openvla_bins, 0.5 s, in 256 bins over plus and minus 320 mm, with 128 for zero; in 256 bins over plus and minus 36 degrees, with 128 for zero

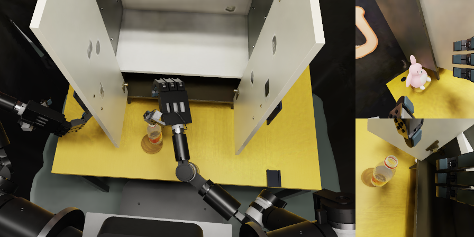R -96 -48 1181, -40 22 89, -44 80 -40, 65, tips -110 -58 136, -124 -130 136, -99 -150 136, -75 -168 130. L -443 -60 1171, 6 -76 65, 100 4 -4, 114, tips -112 41 144, -161 174 130, -137 197 129, -109 215 122. Camera 1382, 0 -35 -94

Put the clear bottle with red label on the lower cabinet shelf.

126 137 131 126 126 118 156 128 129 129 126 126 128 126 126 128 127 126 128 128 128 128 128 128 128 255 128 128 128 128 128 128 128 128 128 128 128 128
